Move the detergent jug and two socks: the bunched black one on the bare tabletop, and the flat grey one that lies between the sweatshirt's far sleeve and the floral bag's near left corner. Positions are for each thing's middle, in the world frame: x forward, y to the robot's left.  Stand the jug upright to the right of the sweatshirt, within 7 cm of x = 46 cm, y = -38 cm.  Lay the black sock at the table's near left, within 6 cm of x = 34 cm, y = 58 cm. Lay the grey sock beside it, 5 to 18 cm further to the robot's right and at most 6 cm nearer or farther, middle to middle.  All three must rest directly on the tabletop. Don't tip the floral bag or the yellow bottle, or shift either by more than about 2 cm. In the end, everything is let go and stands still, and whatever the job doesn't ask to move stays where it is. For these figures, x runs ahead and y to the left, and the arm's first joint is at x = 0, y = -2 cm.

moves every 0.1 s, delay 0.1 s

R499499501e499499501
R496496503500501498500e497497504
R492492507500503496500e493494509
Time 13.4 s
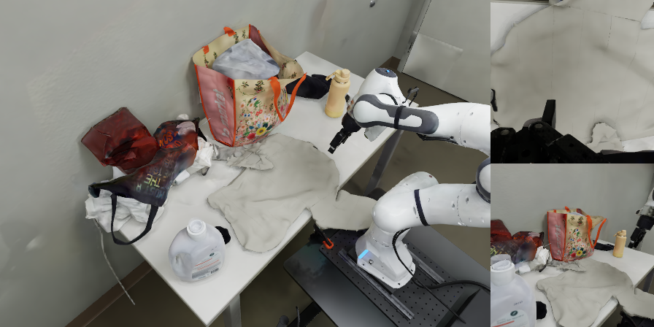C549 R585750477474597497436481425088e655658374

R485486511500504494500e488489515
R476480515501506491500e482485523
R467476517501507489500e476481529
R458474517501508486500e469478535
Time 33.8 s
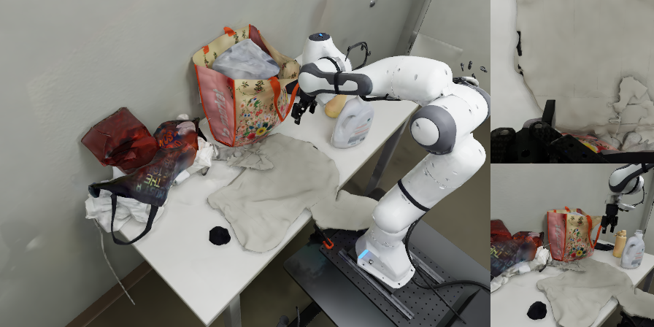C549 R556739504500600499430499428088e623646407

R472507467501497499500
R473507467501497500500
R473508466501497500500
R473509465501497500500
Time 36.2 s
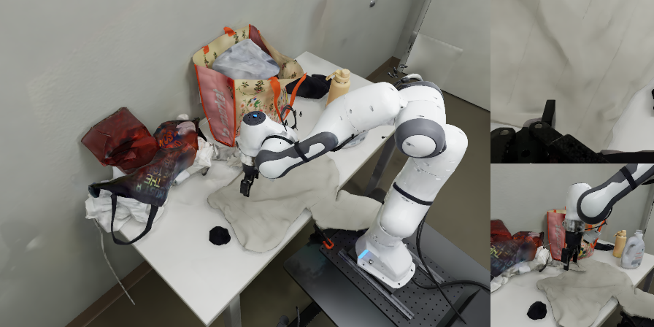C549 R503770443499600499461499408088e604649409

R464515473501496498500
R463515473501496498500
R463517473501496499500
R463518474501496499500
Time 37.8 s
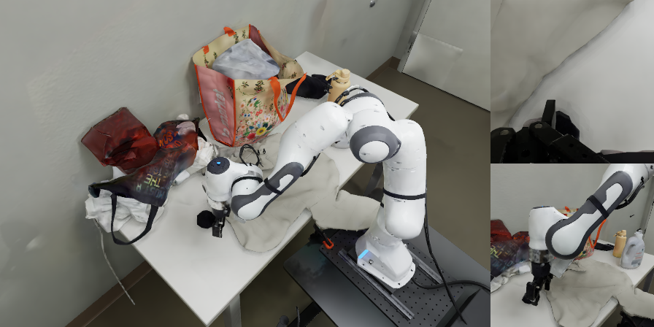C549 R478792415500600498474498404088e578661414

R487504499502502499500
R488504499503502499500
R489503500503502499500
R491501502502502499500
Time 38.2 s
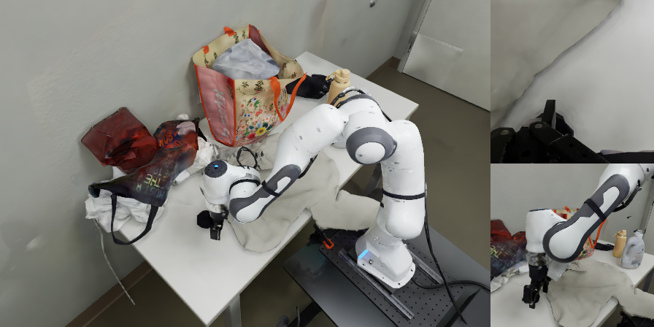C549 R477793414500600498474498404088e576662415

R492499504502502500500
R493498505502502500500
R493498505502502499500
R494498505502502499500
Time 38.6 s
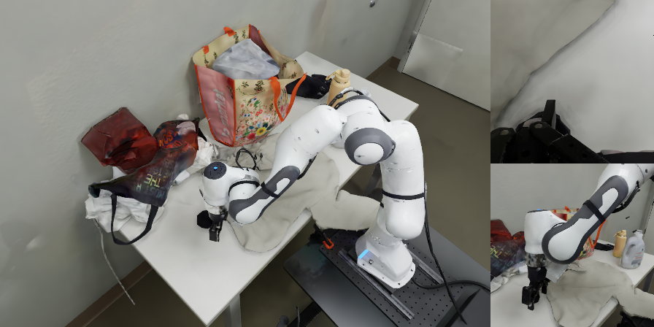C549 R476794413499600498474498404088e575663415

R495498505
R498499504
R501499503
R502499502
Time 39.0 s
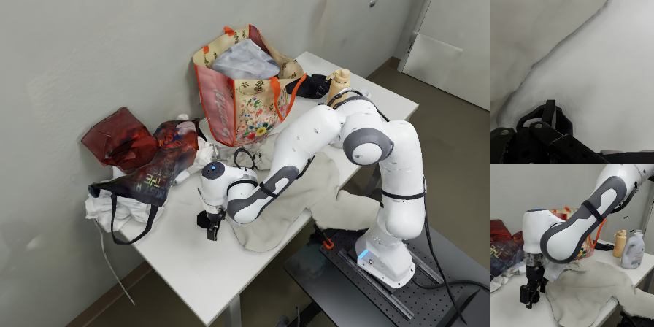C549 R474794414499600499472499404088e574663415

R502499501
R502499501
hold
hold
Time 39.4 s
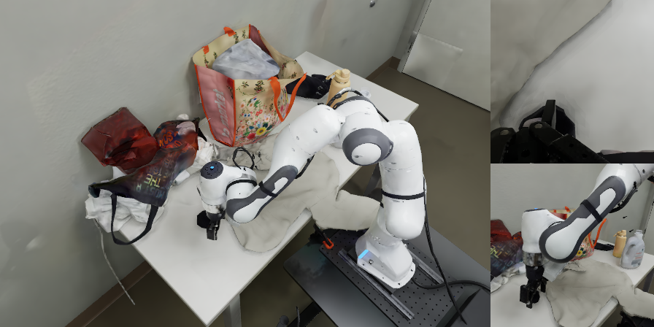C549 R474793414500600500472500404088e574664415

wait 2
R495500508500494500500
R488501518500488500500
R481502529500482500500
R475503536499478500500
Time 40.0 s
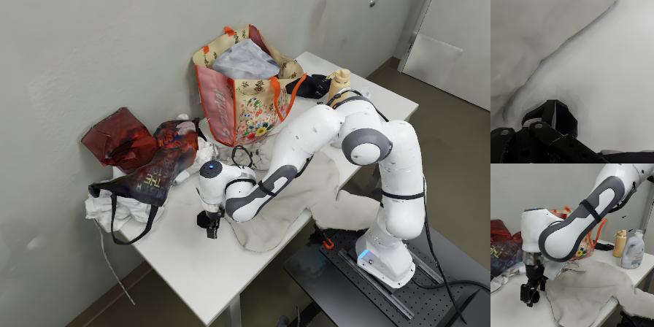C549 R473793417500600501477501403088e574664416

R472505540499476500500
R470506540498475500500
R473512531498478500500
R477518522498482500500
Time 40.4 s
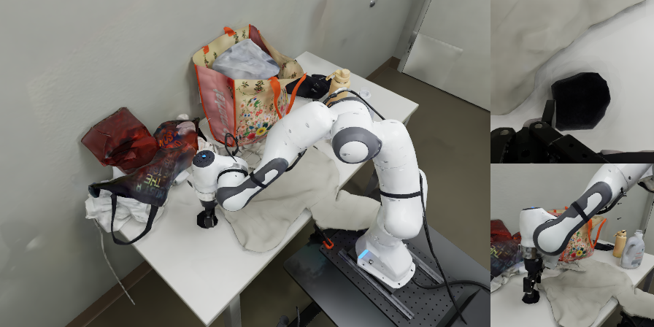C549 R467793429501600502499502400088e570669420

R484524510497488500500
R489526502497492500500
R492524498497495501500
R493516497497497502500
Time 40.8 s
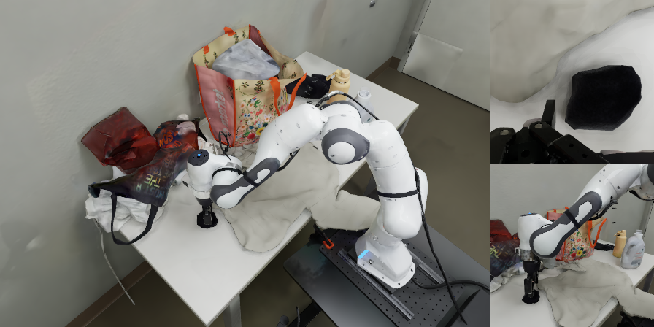C549 R464800434502600502509502400088e566674424

R493513497498497503500
R492510498498497503500
R492510498498498503500
R491511498498498503500
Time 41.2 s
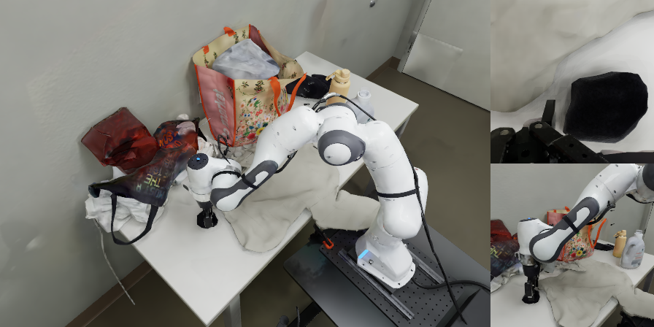C549 R464804434503600502510502401088e564676425

R491512498498498504500
R491512498498498504500
R492511498498499504500
R492507498498499504500
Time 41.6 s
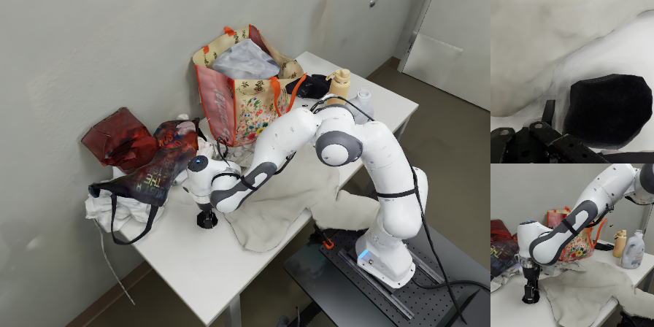C549 R464807434503600502511501401088e563678425

R492504499498499504500
R492502499498499504500
R493501500498499503500
R493501500498499503500
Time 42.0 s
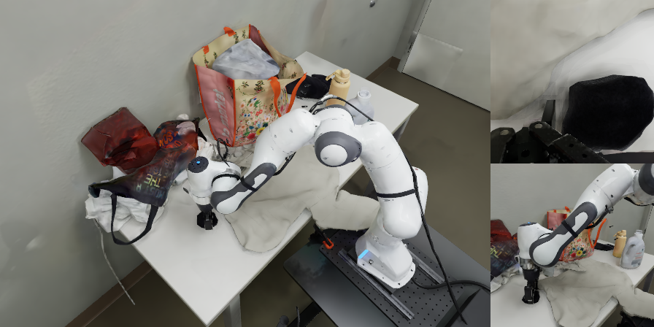C549 R464808433503600501511501401088e562679426

R495502499498499503500
R496502498
R498501498
R500500498
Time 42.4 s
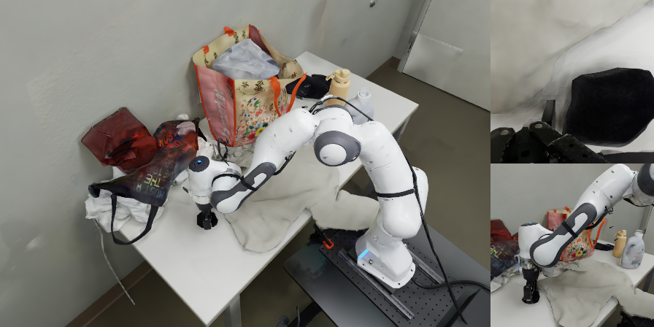C549 R462808434500600500511500401088e562679426

hold
hold
hold
hold
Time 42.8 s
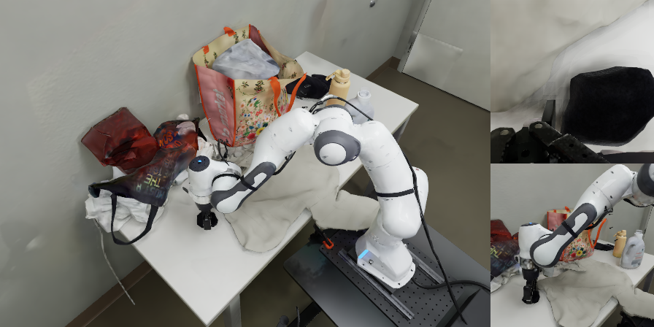C549 R462808433500600500512500401088e562679427

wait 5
R502499500500500500460
R502499500500500500460
R502499500500500500460
R502499500500500500460
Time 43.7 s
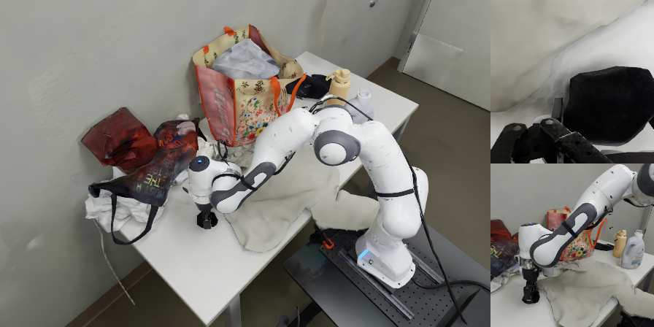C549 R462808433500600500512500401075e562679427

R502499500500500499460
R502499500500500499460
R502481499500500499460
R502464498
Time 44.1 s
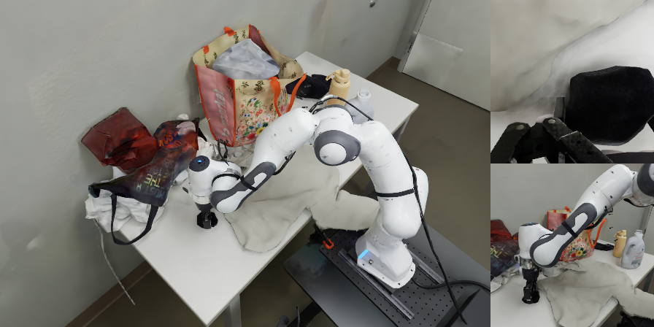C549 R461808433500600500512500401073e562679427

R501452487500504499490
R501446477500508499490
R501458464501514498490
R502473455501519498490
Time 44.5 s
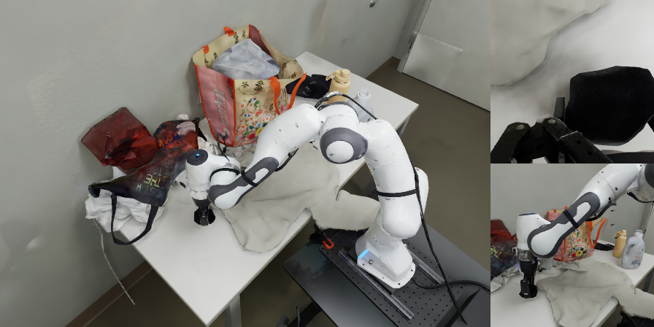C549 R459797430498600499509499400073e565675425

R504488459501517497490
R503496457501518497490
R502498459501520497490
R501498463501519498490
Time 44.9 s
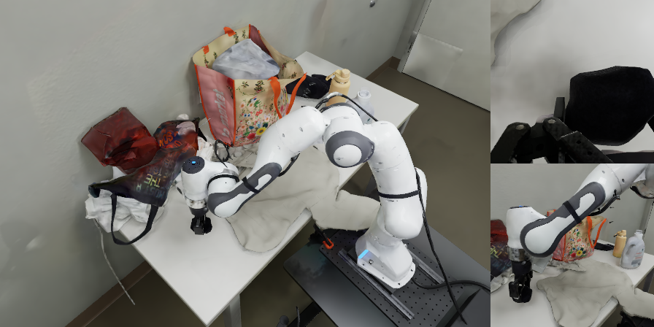C549 R458793417498600499493499400073e566672419

R500497461501520498490
R499497460501521498490
R498497463501519498490
R497497461502520498490
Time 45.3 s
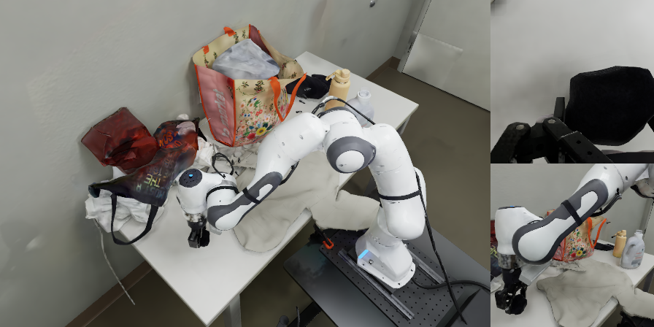C549 R458793404499600498476498403073e565672414

R495497460502521498490
R493497463502520498490
R492497461502520498490
R491499460501521498490
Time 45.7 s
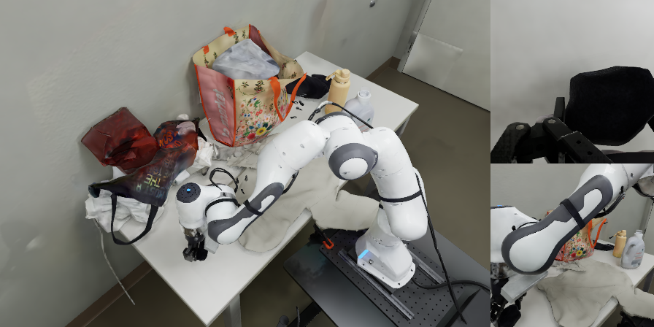C549 R457792391499600499459498409073e564672409

R490501464501519498490
R490508464501520498490
R489515465501522498490
R491515475501517497490
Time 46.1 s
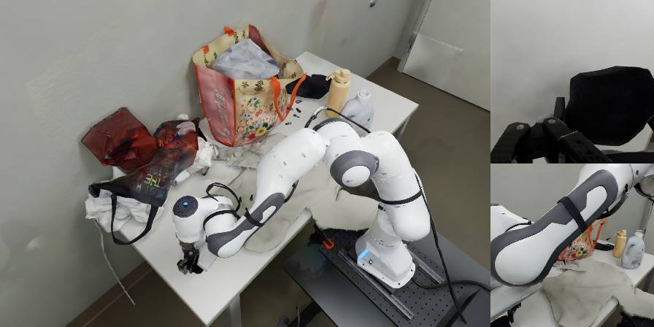C549 R456792379498600499444498417073e562673404

R491521482501512498490
R491524489501507498490
R491526492501505498490
R490522494502504499490
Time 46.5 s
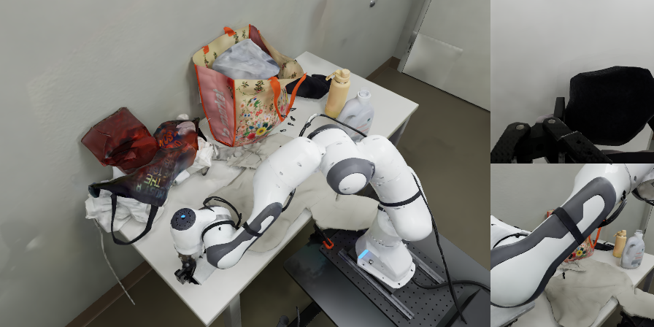C549 R456797373500600499436499423073e559676401

R489520495502503500490
R489517496502503501490
R489515498502503501490
R489514499502503501490
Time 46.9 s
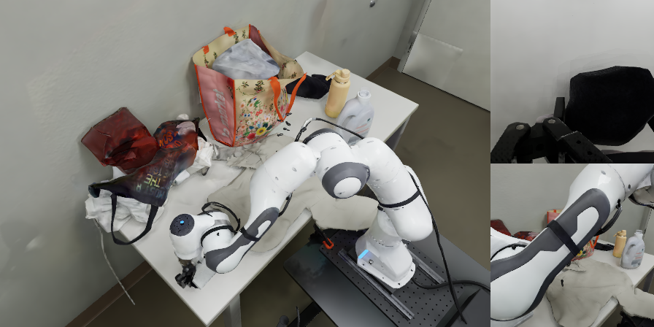C549 R456803372501600498436500423073e557679401

R489514500502503501490
R489514500502502502490
R489514499502502502490
R490512499502502501490
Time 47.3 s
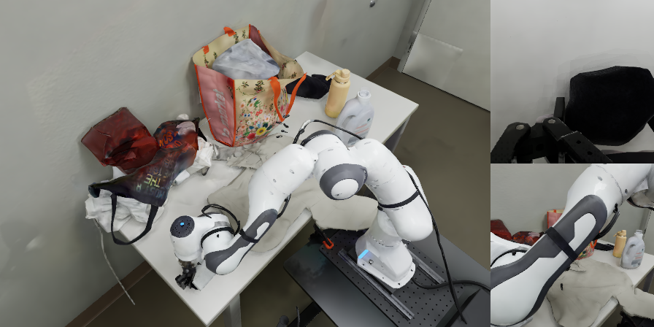C549 R456806372501600498435499424073e556681401

R491509500503502501490
R490506500503502501490
R490504500503502501490
R490504500503502501490
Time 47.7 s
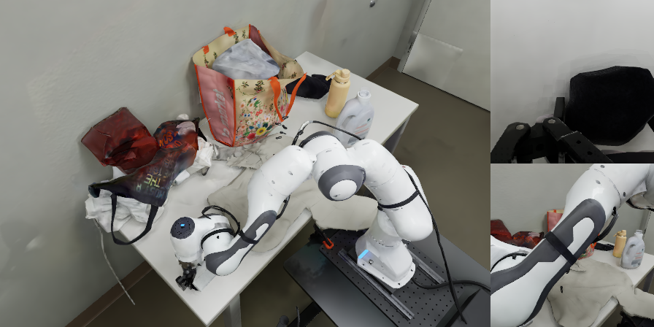C549 R456807372502600498435499424073e555682400

R490504500503502501490
R492504500502502501490
R495503500
R498502501
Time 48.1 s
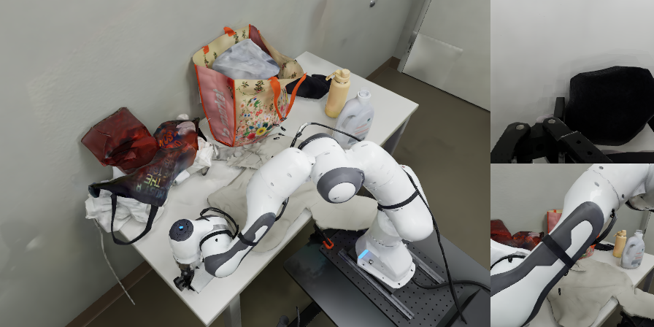C549 R454808372500600499434500425073e555683400

hold
hold
R502499501
R502499500
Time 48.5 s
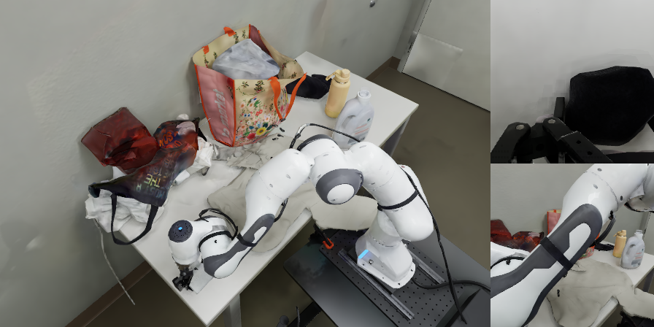C549 R453808372500600500434500425073e554684399

R502499500
R502499500
R502499500
R502499500
R502499500
R502499500500499500515
R502499500500499500515
R502480500500499500515
R502462500500500500510
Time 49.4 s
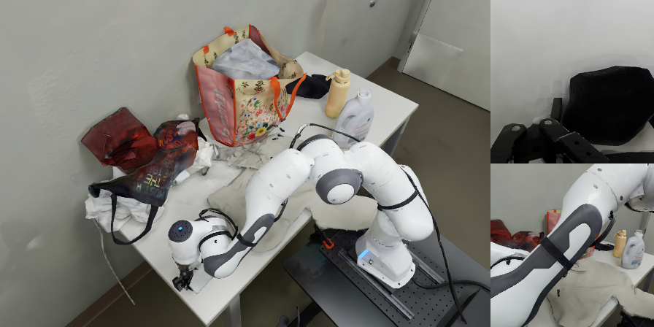C549 R453808372500600500434500425082e554683399

R504444506
R507432512
R513445524500503499500
R518463535500505499500
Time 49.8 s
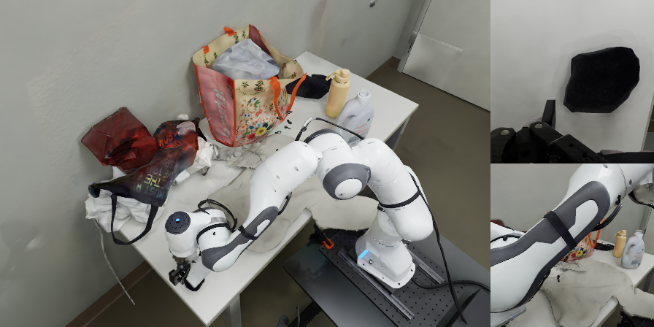C549 R452794374499600502433501426088e558678400

R523481538500506499500
R526492541500506499500
R526496542500507500500
R524495541500507501500
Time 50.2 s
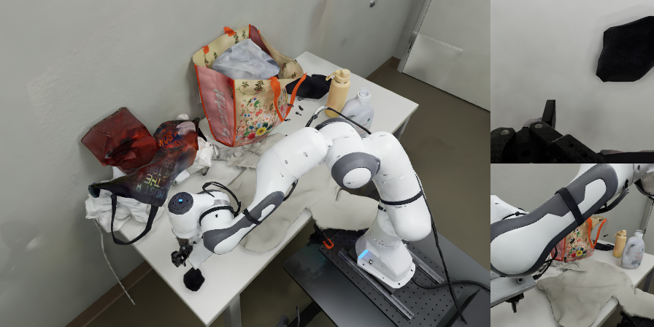C549 R455787386500600504429503430088e563672404

R522494542500507502500
R522493542500507503500
R521494541500507503500
R521494541500507503500
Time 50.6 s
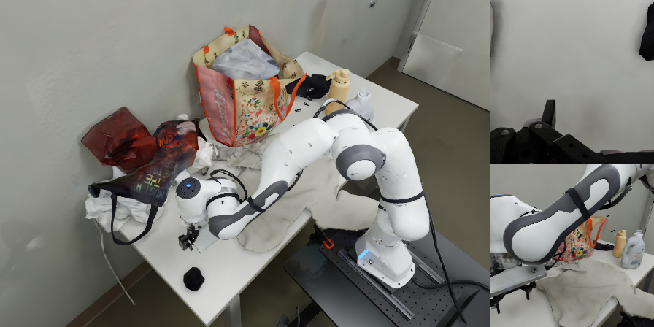C549 R460786400500600507424504435088e568668407

R520494542500507503500
R519494540500507504500
R519494541500507504500
R519493541501507504500
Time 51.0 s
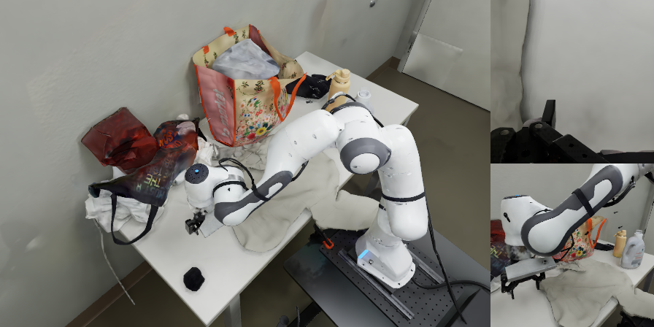C549 R465785414500600509420505441088e572665410

R519493540501506504500
R518493540501506504500
R518494542501506504500
R517494541501506504500
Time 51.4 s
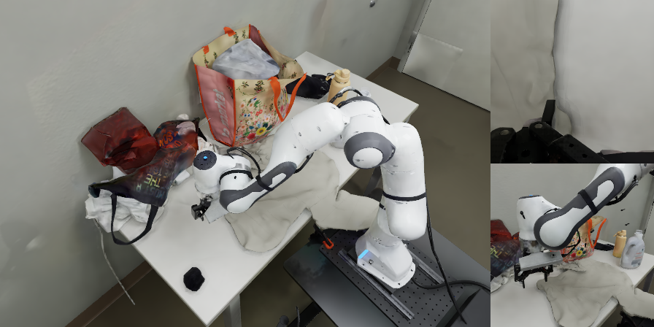C549 R469784427499599510415505447088e575662413

R517494542501506503500
R517494543502505503500
R517494541502505504500
R516495542502504504500
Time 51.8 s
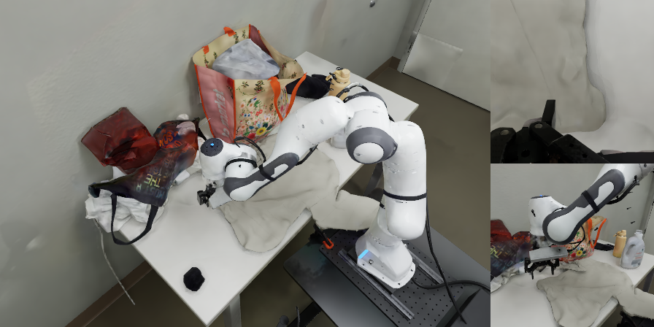C549 R474782441499599512411505454088e578661415

R517495543502504504500
R516496542502504503500
R515497543502504503500
R514498544502504503500
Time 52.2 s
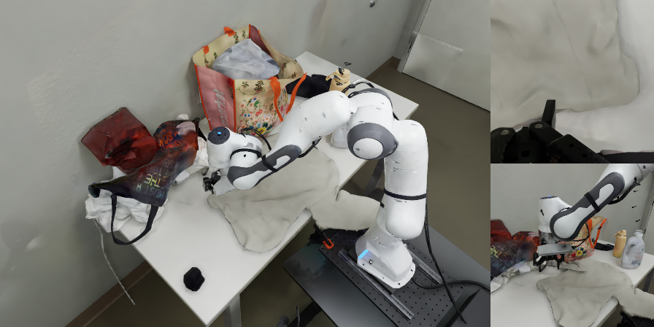C549 R478781454499599515408505461088e580660418

R513499543502504504500
R512500544502504504500
R512502544503504504500
R511503543503503503500
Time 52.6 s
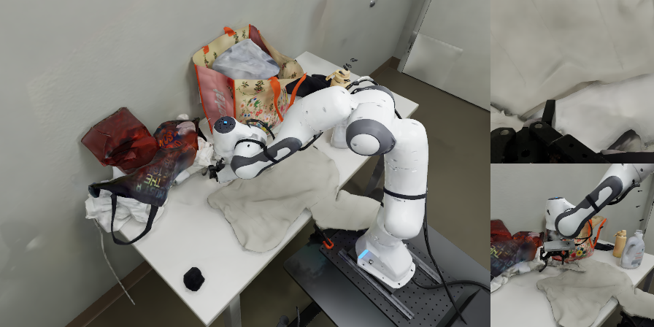C549 R482781468499599517405504468088e582660421

R509506543502504503500
R507508544502504503500
R505510545502504503500
R502512547503504503500
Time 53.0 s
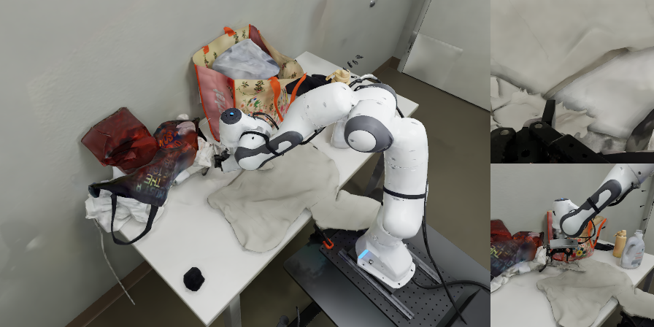C549 R487781481499598519403504475088e582660424

R500513549503504503500
R498513548503504503500
R498514550503504503500
R497514549503504503500
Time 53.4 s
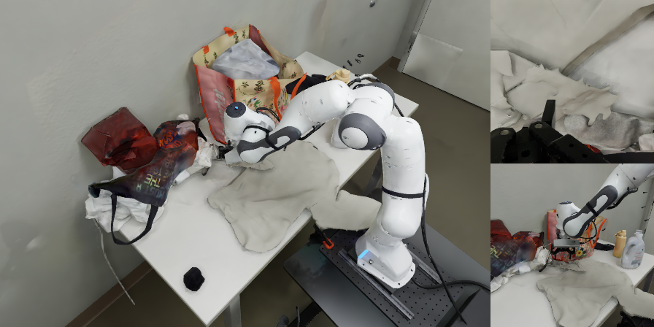C549 R490784494499598522402503481088e581663428

R496514545502503503500
R494512536502502502500
R493511531502501502500
R493509527502501502500
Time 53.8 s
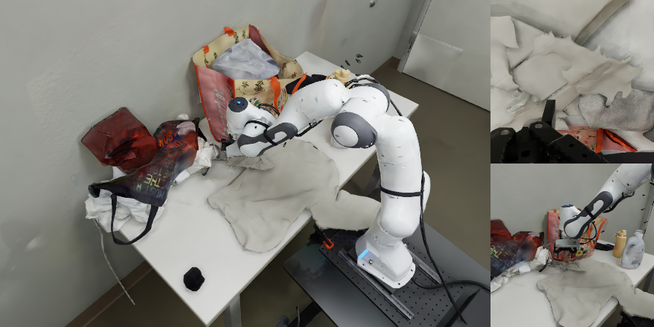C549 R492787506499597523401502487088e579666432

R493508524502500502500
R494507522502500502500
R494507519
R494507517501500503500
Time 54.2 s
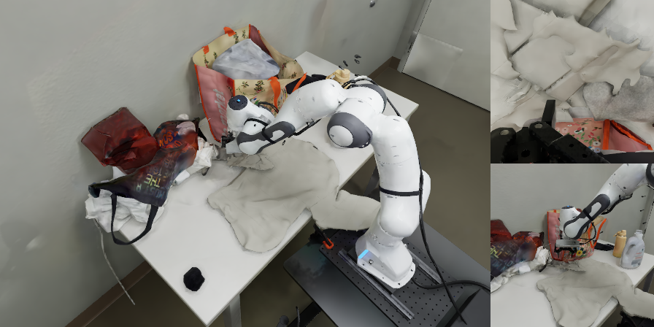C549 R493788511500597524401502489088e578668434

R494506516
R494506516
R494506516501500502500
R493506513
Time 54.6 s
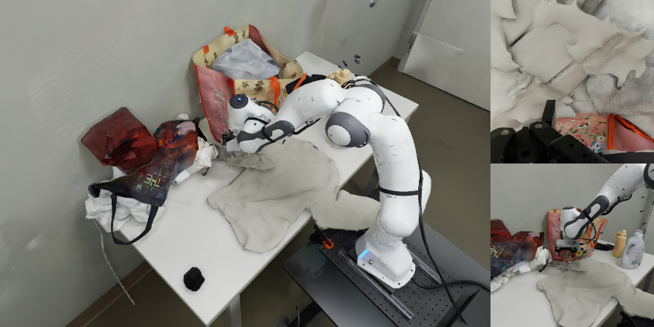C549 R493789514500597525400502491088e577669435

R493505510
R493505507
R493504506
R494504505
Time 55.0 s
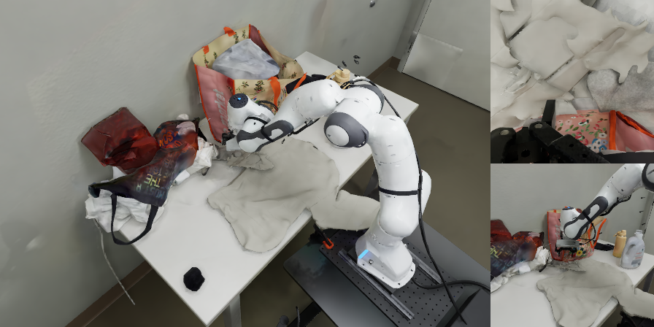C549 R493789516500597525400502491088e576670436

R494504505
R495504505
R496503504
R498502502
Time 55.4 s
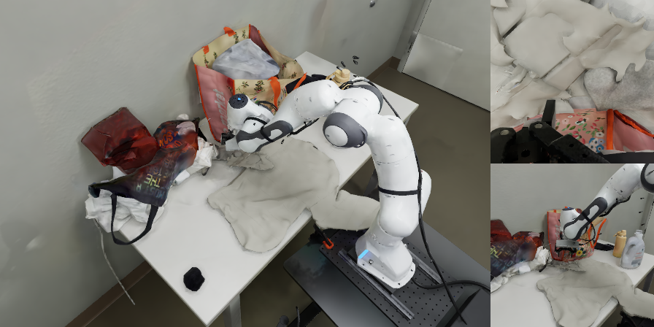C549 R492790517499597526400501491088e576671436

hold
hold
R500499499
R500499498
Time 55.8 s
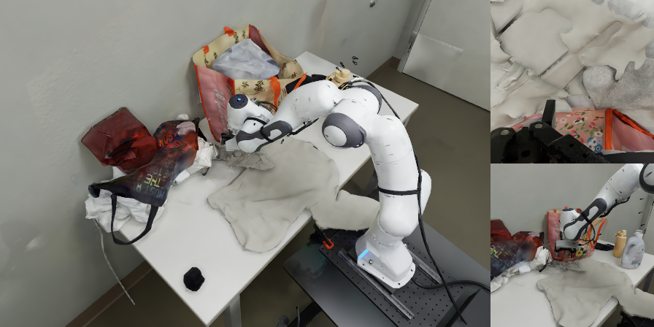C549 R491790517498597526400501490088e576671437

hold
hold
hold
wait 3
R501499499500500500460
